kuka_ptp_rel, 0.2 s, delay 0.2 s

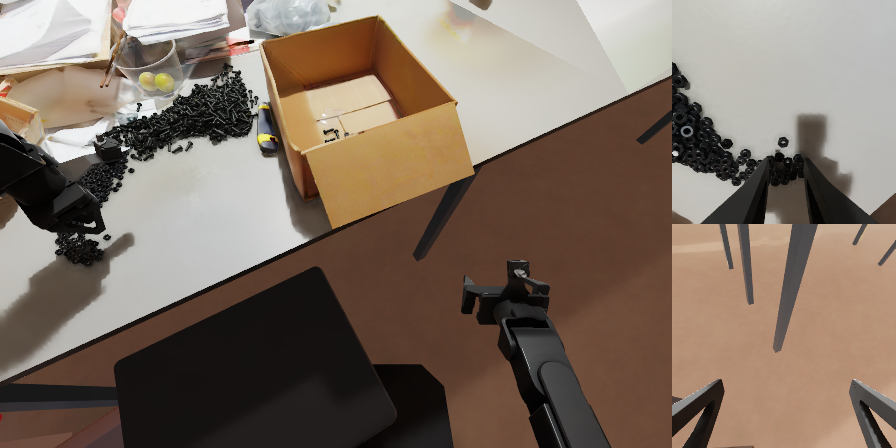R joints 22 9 -4 -95 -2 -1 18, 421 -292 -135, 82 -11 -56, -3 -99 14, 99. L joints 84 -74 -113 99 77 -12 -61, 453 413 49, -1 0 -100, -65 -76 0, 26. Torso joints 60. Base. Camera 218 24 455, 50 1 -87, 0 -100 -1

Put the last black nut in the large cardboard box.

L: PTP_REL {A1 -0.36, A2 0.00, A3 0.00, A4 -0.15, A5 -0.10, A6 0.14, A7 0.31}
L: GRIP(26.7)
